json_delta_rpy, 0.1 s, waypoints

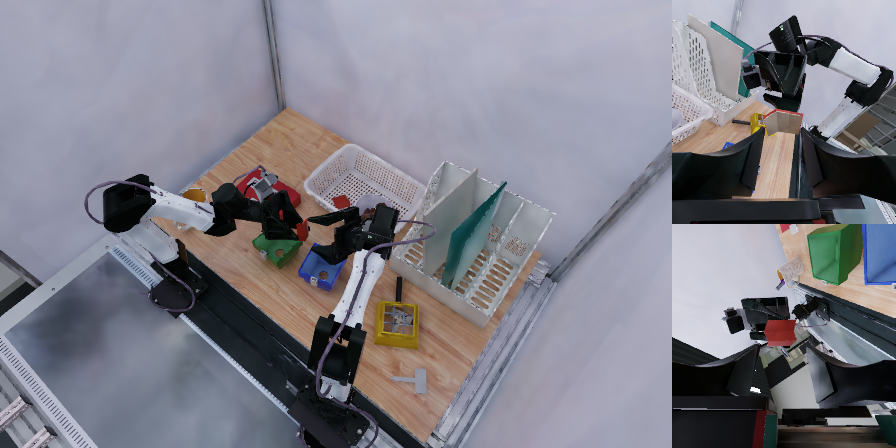R 257 -42 295, -2 90 -43, -40 -40 -83, 73. L 246 5 280, 33 -91 25, -86 -18 47, 52. Camera -169 -454 1235, 43 35 -84, 63 -78 0

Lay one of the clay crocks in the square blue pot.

{"right": {"position": {"x": -2.5, "y": 19.3, "z": -3.8}, "rotation": {"roll": 0.7, "pitch": 0.0, "yaw": -0.1}}, "left": {"position": {"x": 0.7, "y": 0.2, "z": -1.0}, "rotation": {"roll": -0.2, "pitch": -0.2, "yaw": 0.0}, "grip": 0.13}}
